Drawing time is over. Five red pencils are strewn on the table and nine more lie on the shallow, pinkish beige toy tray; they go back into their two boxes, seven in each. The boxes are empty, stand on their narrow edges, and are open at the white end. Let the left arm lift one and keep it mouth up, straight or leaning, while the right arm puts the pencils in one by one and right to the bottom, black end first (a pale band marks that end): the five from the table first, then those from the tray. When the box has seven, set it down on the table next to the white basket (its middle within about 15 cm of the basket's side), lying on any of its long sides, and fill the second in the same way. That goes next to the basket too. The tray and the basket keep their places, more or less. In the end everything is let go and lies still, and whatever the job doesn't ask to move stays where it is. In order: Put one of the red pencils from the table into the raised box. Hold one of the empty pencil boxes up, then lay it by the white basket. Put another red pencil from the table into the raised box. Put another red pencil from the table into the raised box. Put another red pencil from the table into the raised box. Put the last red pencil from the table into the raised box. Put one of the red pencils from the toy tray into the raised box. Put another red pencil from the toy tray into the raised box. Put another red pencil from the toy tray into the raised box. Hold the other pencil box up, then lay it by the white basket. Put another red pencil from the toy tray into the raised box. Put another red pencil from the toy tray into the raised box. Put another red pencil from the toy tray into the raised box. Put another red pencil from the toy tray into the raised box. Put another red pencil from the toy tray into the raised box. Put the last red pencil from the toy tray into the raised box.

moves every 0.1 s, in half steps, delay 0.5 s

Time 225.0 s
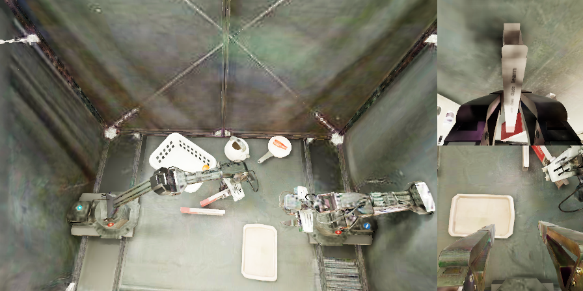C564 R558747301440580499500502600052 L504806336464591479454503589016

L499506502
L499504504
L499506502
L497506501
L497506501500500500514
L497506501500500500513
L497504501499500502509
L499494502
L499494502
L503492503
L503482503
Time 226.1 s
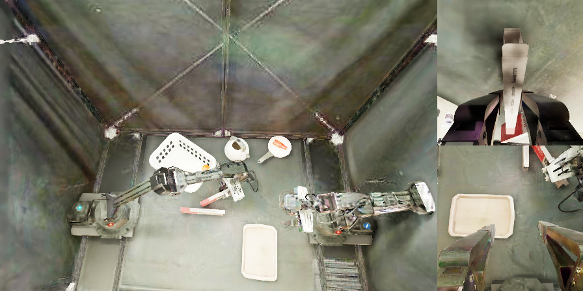C564 R558747301440580499500502600052 L504807336464591479454502589022

L503474503
L503452503
L503430503
L505408504502498494508
L506394502503498491508
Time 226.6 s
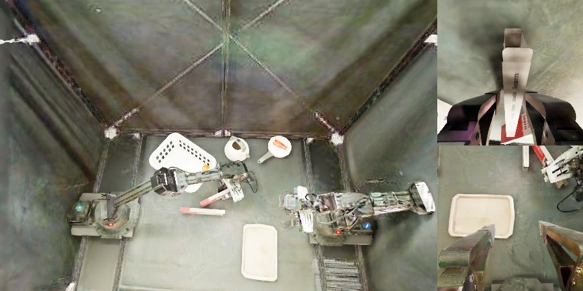C564 R558747301440580499500502600052 L503808336463590479454502589027

L506398502504498489516
L506406502503500486513
L504426499503498486513
L504442501502498488507
L502462501502498494500
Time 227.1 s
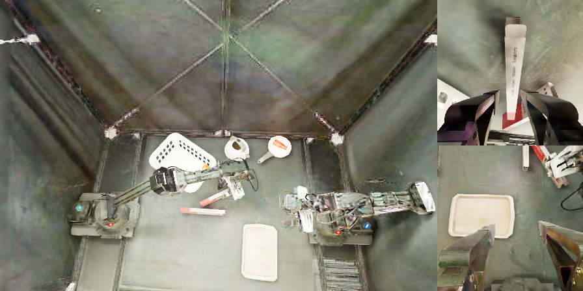C564 R558747301440580499500502600052 L503799336462590479454502589032

L499478502
L499482502
L502486501
L503486499
L503486499
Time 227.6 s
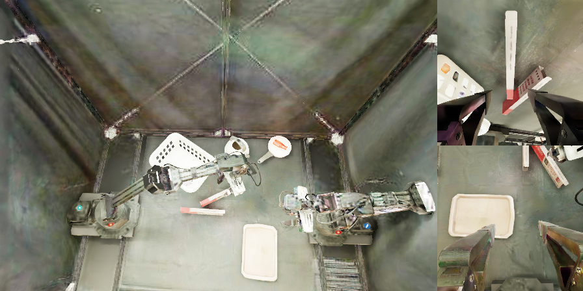C564 R558747301440580499500502600052 L504785336468593480454503589051

L502486501
L502488501
L502492501
L502496501
L500498500
hold
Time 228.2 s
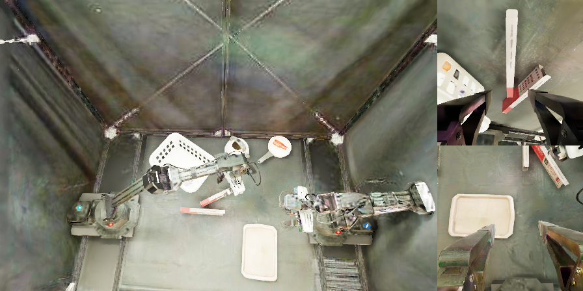C564 R558747301440580499500502600052 L504784336469593480454503589051

hold
hold
hold
hold
hold
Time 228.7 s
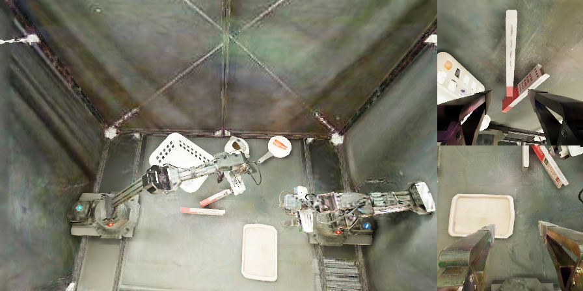C564 R558747301440580499500502600052 L504782337469593481454503588051

hold
hold
hold
hold
hold
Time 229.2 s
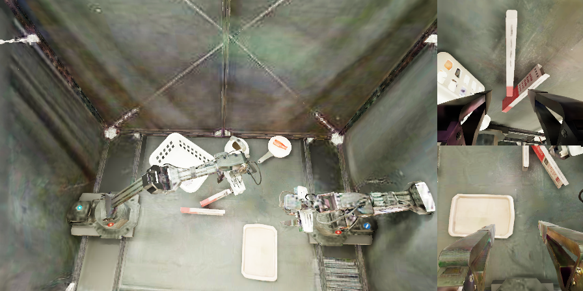C564 R558747301440580499500502600052 L504782337469593481454503588051

hold
hold
hold
hold
hold
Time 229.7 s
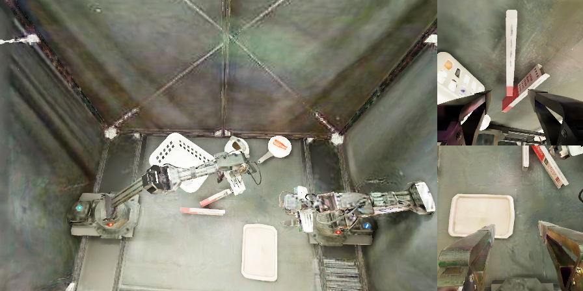C564 R558747301440580499500502600052 L504782337469593481454503588051

done
